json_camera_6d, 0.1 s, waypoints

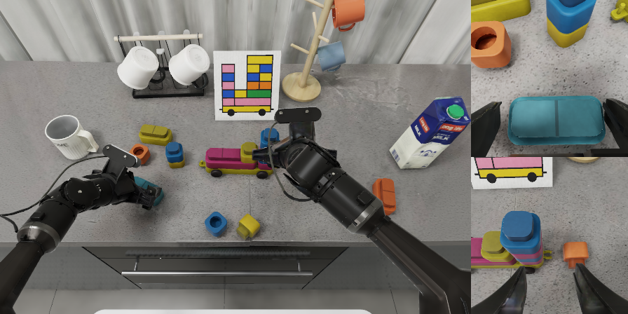R 114 -15 637, 3 -15 99, 100 1 -3, 44. L -230 67 728, 27 -5 96, 90 37 -23, 84. Camera 697, 1 -55 -84
{"right": {"position": [0.114, -0.015, 0.637], "rotation": [0.009, -0.988, -0.153, 1.000, 0.013, -0.026], "gripper": 0.044}, "left": {"position": [-0.230, 0.067, 0.728], "rotation": [0.342, -0.929, -0.145, 0.901, 0.367, -0.232], "gripper": 0.084}}

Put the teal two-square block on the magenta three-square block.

{"right": {"position": [0.123, 0.006, 0.643], "rotation": [0.037, -0.980, -0.196, 0.999, 0.040, -0.010], "gripper": 0.045}, "left": {"position": [-0.229, 0.071, 0.729], "rotation": [0.347, -0.927, -0.142, 0.897, 0.372, -0.238], "gripper": 0.083}}
